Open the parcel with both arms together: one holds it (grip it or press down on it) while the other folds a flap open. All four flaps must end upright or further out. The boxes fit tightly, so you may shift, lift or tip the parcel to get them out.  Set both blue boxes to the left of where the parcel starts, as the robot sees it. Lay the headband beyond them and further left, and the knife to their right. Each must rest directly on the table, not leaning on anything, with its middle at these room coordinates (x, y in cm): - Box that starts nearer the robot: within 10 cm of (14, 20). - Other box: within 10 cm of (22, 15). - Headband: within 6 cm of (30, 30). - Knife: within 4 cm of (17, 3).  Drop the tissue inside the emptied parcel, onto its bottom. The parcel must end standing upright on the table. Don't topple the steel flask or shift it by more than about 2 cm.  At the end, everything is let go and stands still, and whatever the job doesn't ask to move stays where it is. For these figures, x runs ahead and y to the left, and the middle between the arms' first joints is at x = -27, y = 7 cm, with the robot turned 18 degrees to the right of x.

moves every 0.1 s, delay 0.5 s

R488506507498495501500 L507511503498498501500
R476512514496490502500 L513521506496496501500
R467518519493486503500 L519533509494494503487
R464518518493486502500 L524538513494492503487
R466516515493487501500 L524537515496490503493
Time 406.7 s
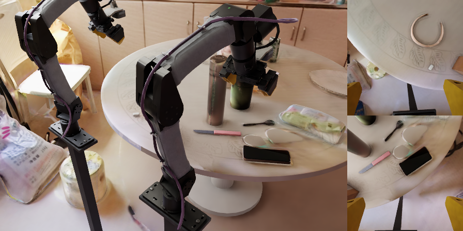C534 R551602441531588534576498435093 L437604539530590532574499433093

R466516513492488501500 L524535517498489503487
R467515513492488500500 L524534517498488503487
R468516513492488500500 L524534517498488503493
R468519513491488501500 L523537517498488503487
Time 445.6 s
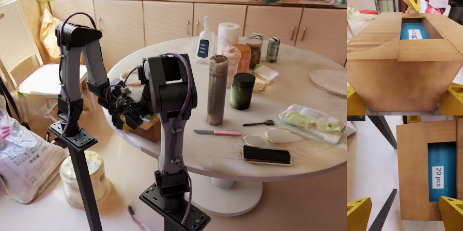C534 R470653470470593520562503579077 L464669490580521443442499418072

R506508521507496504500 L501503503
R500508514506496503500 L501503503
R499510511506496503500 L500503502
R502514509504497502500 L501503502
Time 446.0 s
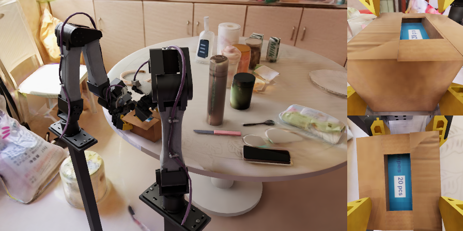C534 R477655483466591523561504579077 L464669490580521443442499418072

R505516509503498502500 L501503502
R508511512502498502500 L501503503
R511507515 L500503503
R512497516 L500503503
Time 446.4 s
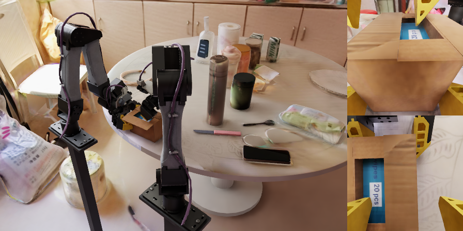C534 R478658488464590525560501580077 L464669490580521443442499418072

R512488515502498498500 L500503502
R512481512502499497500 L500503502
R514473514503500497500 L500503502
R518474520504500497500 L500503502
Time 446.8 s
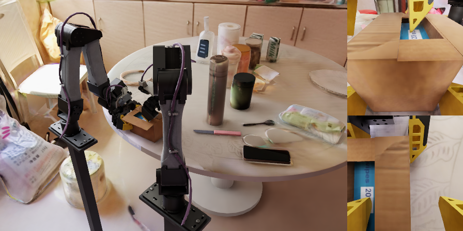C534 R478659490460588525559504580077 L464669490580521443442499418072

R522479524504501498500 L500503502
R527491528503501498500 L500503502
R527500526 L500503502
R526507524 L500503502
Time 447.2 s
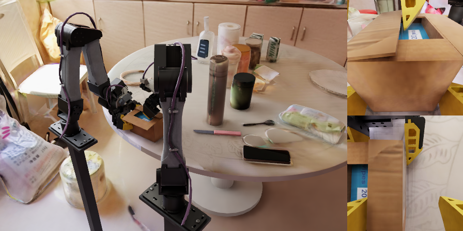C534 R479654492460589523558505581077 L464669490580521443442499418072

R525509523 L500503502
R507501502499498500460 L500503502
R490492482500497501460 L500503501
R482487474500497502460 L500502501
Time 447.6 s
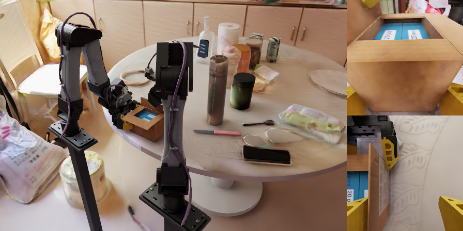C534 R486652503462588528560500580077 L464669490580521443442499418072

R476483469503498503469 L500502501
R472478469506499504480 L500502501
R470479467507500504500 L500502501
R469481471508501505500 L500502501
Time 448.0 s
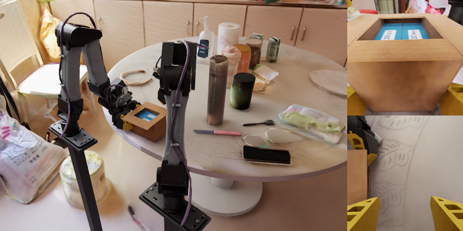C534 R490655506463589527560501580037 L464669490580521443442499418072

R470484476509501506500 L500502501
R476486482509502506500 L500502501
R480492490509502506500 L500502501
R483495496509501506500 L500502501
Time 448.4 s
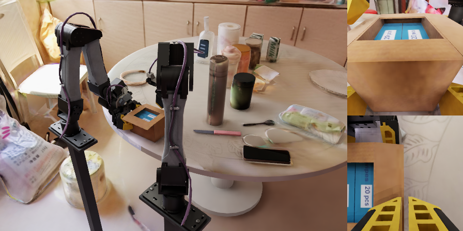C534 R481654492461589523558504581003 L464669490580521443442499418072

R486497500508501505500 L500502501
R489497503508500505500 L500502501
R491494507508500505500 L500502501
R492494508508500505500 L500502501
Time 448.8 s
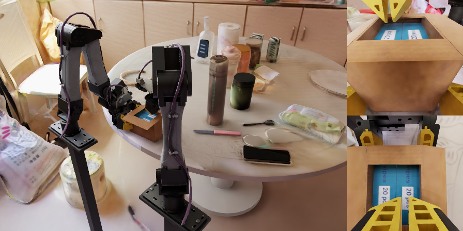C534 R474655484458587526558504581003 L464669490580521443442499418072

R492496506507500505500 L500502501
R492498505506499504500 L500502501
R491500503505499503500 L500502501
R491502503503499503500 L500502501
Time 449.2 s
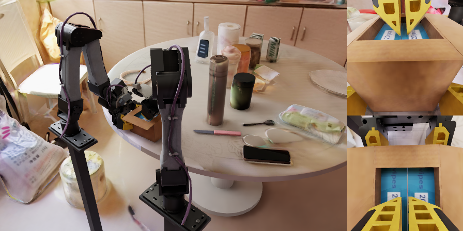C534 R471658484457586528559503581003 L464669490580521443442499418072

R492502501502499502500 L500502501
R495502500 L500502501
R497502500 L500502501
R498502500 L500502501
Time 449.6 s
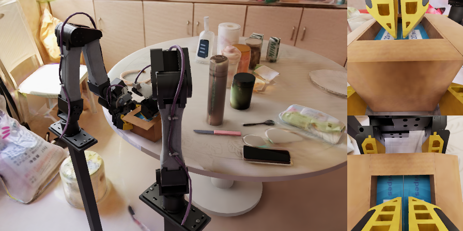C534 R470658486456584532559501581003 L464669490580521443442499418072

R498502500 L500502501
R498502500 L500502501
R498502500 L500502501
R498502500 L500502501
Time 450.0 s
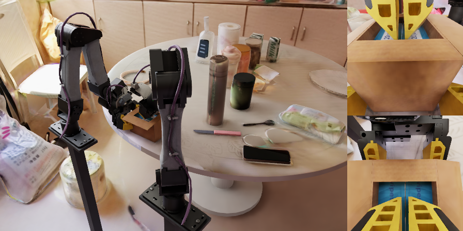C534 R469658486455583532559501581003 L464669490580521443442499418072

R498502499 L500502501
R499502498 L500502501
R499502497 L500502501
R494503500 L500502501
R489505504499501501500 L500502501
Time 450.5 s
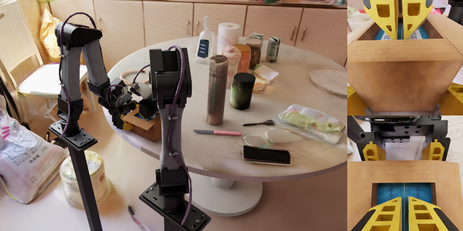C534 R469658487455583533559500581003 L464669490580521443442499418072

R485503507500501501500 L500502501
R484501509500501502500 L500502501
R487494509501501503500 L500502501
R490486509502501504500 L500502501
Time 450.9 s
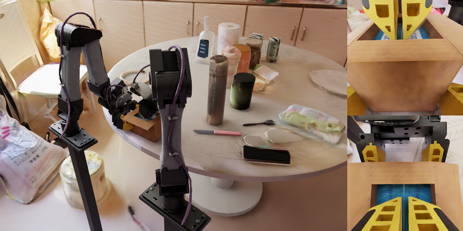C534 R468658487454582534559500581003 L464669490580521443442499418072

R489481510504500505500 L500502501
R487476511506499507500 L500502501
R486472511509498509500 L500502501
R485467512511498511500 L500502501
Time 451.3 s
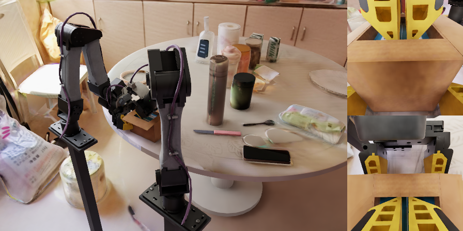C534 R465658488453581534560501580003 L464669490580521443442499419072

R485466512512497514500 L500502501
R485465512515497515500 L500502501
R486468511516496515500 L500502501
R488470510516496513500 L500502501
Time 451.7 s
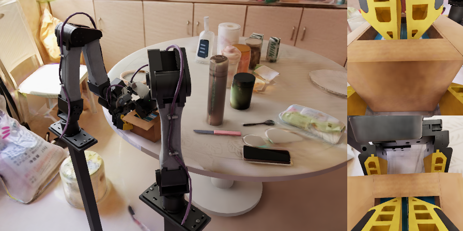C534 R465658488453581534562502579003 L464669490580521443442499419072

R489473509515496512500 L500502501
R491475508514496511500 L500502501
R492478507513496510500 L500502501
R492477507511496508500 L500502501
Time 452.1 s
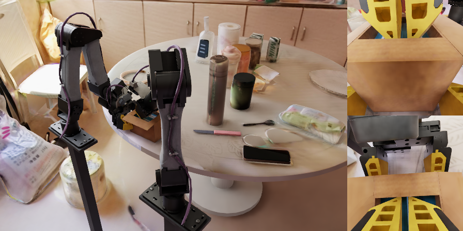C534 R465658488449578537563504578003 L464669490580521443442499419072

R493477507510497507500 L500502501
R493478507509497505500 L500502501
R493478507509497505500 L500502501
R493478507509497505500 L500502501
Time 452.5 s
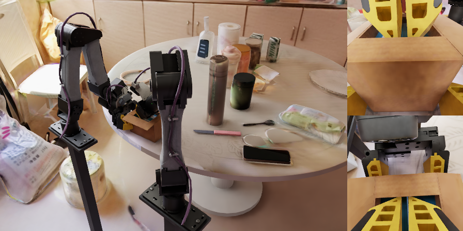C534 R465658488444572541562504578003 L464669490580521443442499419072

R494479506508498504500 L500502501
R495481504507498503500 L500502501
R496483503506499502500 L500502501
R497483503505499502500 L500502501
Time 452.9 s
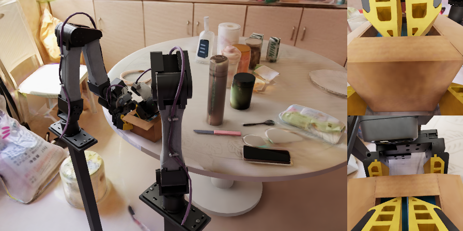C534 R464658489442570542561504579003 L464669490580521443442499419072

R497483503505499502500 L500502501
R498483503505499502500 L500502501
R498483503505499502500 L500502501
R497483503505499502500 L500502501
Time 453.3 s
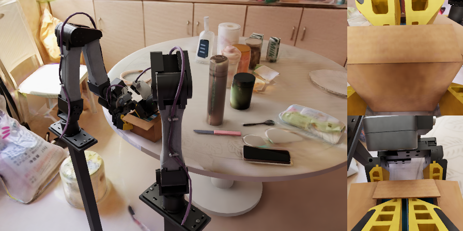C534 R464657490440568542561503580003 L464669490580521443442499419072

R498483503505499502500 L500502501
R498483503505499502500 L500502501
R498483503506499502500 L500502501
R498483503505499502500 L500502501
R498483503506499502500 L500502501
R498483503505499502500 L500502501
R498483503505499502500 L500502501
R498483503505499502500 L500502501
R498484503505499502500 L500502501
R498483503505499502500 L500502501
R498484503505499501500 L500502501
R499484503505499501500 L500502501
R499484503505499501500 L500502501
R499478503505499501500 L499502501
R499472503505499501500 L500502501
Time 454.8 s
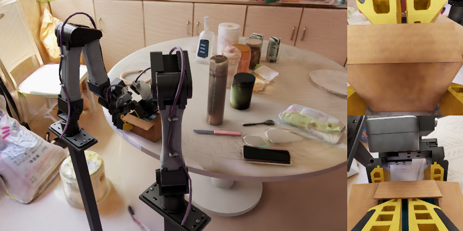C534 R463657489440568542560504580003 L464669490580521443442499419072

R492475508506499502500 L500502501
R485480513506499503500 L500502501
R483485515505499503500 L500502501
R485488518506500503500 L500502501
R488492521506501503500 L500502501
R488495521505501502500 L500502501
R491494519505501501500 L500502501
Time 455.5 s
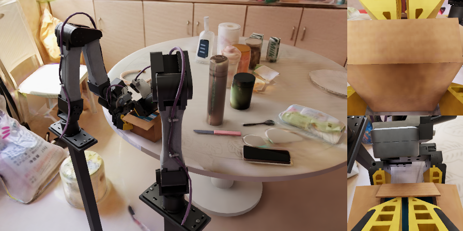C534 R462655489439567543560504580003 L464669490580521443442499419072

R494491517505501500500 L500502501
R509490505501503495500 L500502501
R524487495497506490500 L500502501
R527486492496507489500 L500502501
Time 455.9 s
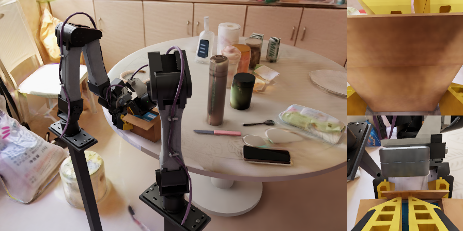C534 R457655491437565543559504581003 L464669490580521443442499419072

R530485489493511488500 L500502501
R531484490491515489500 L500502501
R532484490488518490500 L500502501
R534483489486521491500 L500502501
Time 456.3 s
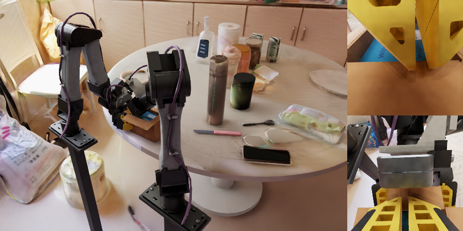C534 R457655491439567542560505580003 L464669490580521443442499419072

R535483488485523491500 L500502501
R535484486485523491500 L500502501
R534484484485523491500 L500502501
R535484483484523490500 L500502501
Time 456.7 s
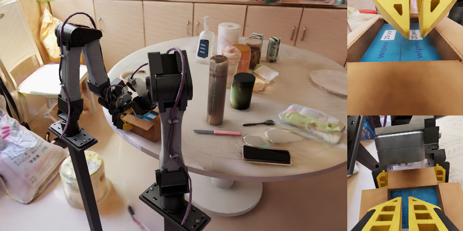C534 R463653487448575542567506574003 L464669490580521443442499419072

R530487487484524490540 L500502501
R525489490484524490540 L500502501
R521494491484524490540 L500502501
R519500491482523490534 L500502501
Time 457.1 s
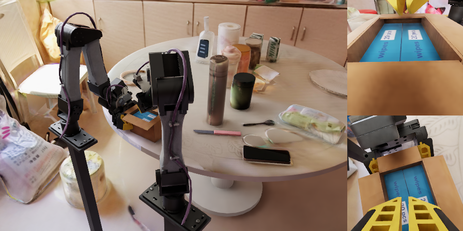C534 R471651484463585538582511556003 L464669490580521443442499419072

R517505490481523490523 L500502501
R516505489480523490507 L500502501
R517503489481523490500 L500502501
R517502489481523490500 L500502501
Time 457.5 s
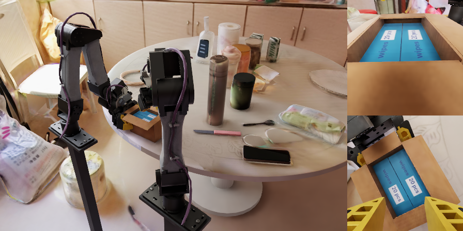C534 R476647483474590535592512538053 L464669490580521443442499419072

R517502488481522489500 L500502501
R516502486480522489500 L500502501
R516502485480522489500 L500502501
R517501484479522489500 L500502501
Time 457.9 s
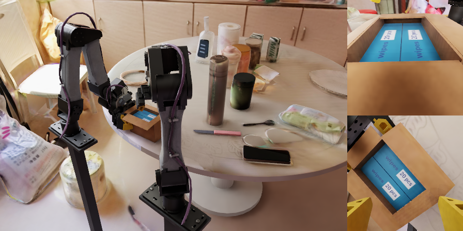C534 R478649483484596524598512516076 L464669490580521443442499419072

R516508484484516490500 L500502501
R514515483488510492500 L500502501
R513512483491505493500 L500502501
R513515484492503494500 L500502501
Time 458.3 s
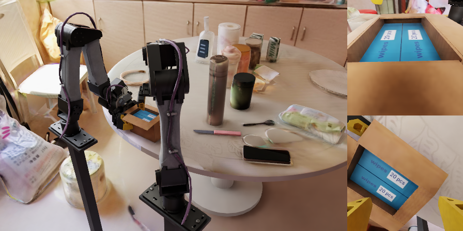C534 R480650483494599510599507492076 L464669490580521443442499419072

R513516488494501494500 L500502501
R512514489495501494500 L500502501
R514511491496500494500 L500502501
R515508492497500495500 L500502501
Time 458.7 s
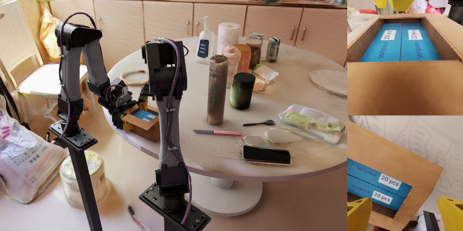C534 R482653482497600502598504481076 L464669490580521443442499419072

R516506491497500495500 L500502501
R518504491498500495500 L500502501
R519501491498500495500 L500502501
R519499491499499495500 L500502501
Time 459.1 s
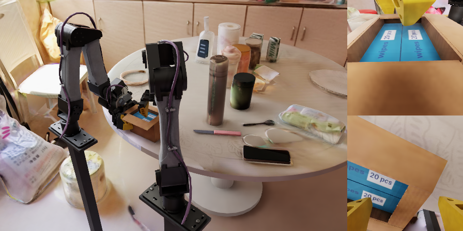C534 R482657479498600499598502481076 L464669490580521443442499419072

R520499489499499495500 L500502501
R520498489498499494500 L500502501
R519498489497499494500 L500502501
R518498490497499493500 L499502501
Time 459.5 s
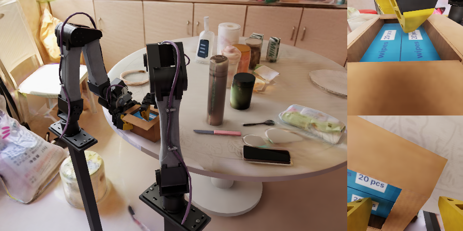C534 R483659478497600499598502480076 L464669490580521443442499419072

R517498489497499493500 L499502501
R517498489497499493500 L500502501
R517498489497499493500 L500502501
R517498489497500493500 L500502501
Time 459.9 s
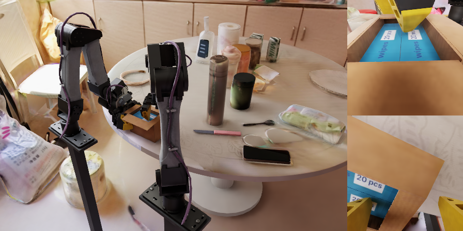C534 R484659478496600500598504480076 L464669490580521443442499419072

R517498489496499493500 L500502501
R517498489496499493500 L500502501
R517498489496500493500 L500502501
R517498489496500493500 L499502501
R517498489496499493500 L500502501
R517498489496499493500 L500502501
R517498490496499493500 L500502501
R517498490496500493500 L500502501
R517498489496500493500 L500502501
R517498490496500493500 L500502501
R517498490496500493500 L499502501
R517498489496500493500 L499502501
R517498489496500493500 L500502501
R517498489496500493500 L500502501
R517498489496500493500 L500502501
R517498489496499493500 L500502501
R516498489496499493500 L500502501
R514498489496499494500 L500502501
R512498489496499494500 L499502501
R511498489496500495500 L499502501
R511498489496500495500 L500502501
R516496485496500495500
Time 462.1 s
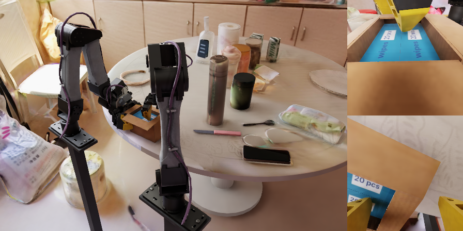C534 R485659479497600501598503480076 L464669490580521443442499419072

R522494481496500495500 L500502501
R523488480496500495500 L500502501
R518482481496499496500 L500502501
R518479480496498495500 L500502501
R519477479495499495500 L499502501
